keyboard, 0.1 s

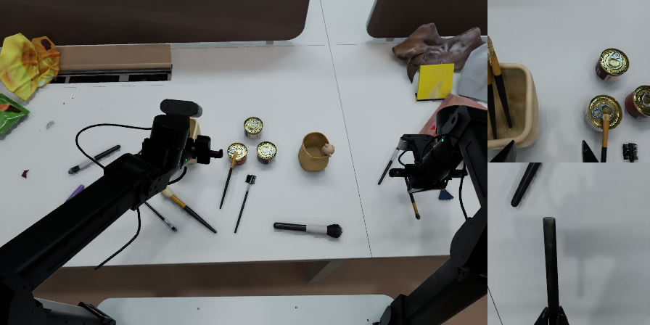R 392 768 318, -8 99 -9, 100 8 2, 6. L -112 685 405, 22 66 72, 97 -10 -21, 40. Camera 849, 0 89 45, 100 0 0

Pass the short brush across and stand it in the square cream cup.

R> a12 r3 w3 k1 e3 j1 x6 L> d11 s5 q1 l2
